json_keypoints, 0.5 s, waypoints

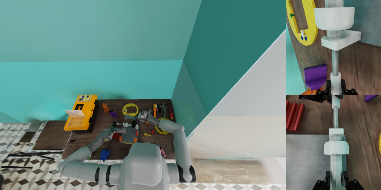R 453 133 69, 6 49 -87, 99 -14 0, 24. L 475 311 65, 71 -6 -70, -69 9 -72, 18. Camera -48 -1 1192, 64 1 -77, 0 -100 -1
{"right": {"points": [445.3, 73.9, 172.9, 431.5, 136.0, 68.8, 474.7, 130.1, 68.7]}, "left": {"points": [389.5, 317.4, 148.3, 462.1, 312.4, 51.1, 488.3, 308.8, 78.2]}}

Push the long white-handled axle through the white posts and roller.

{"right": {"points": [445.2, 73.8, 172.7, 443.2, 134.3, 68.6, 463.0, 131.5, 68.6]}, "left": {"points": [388.3, 302.8, 148.3, 467.3, 297.7, 57.5, 481.1, 295.8, 71.8]}}
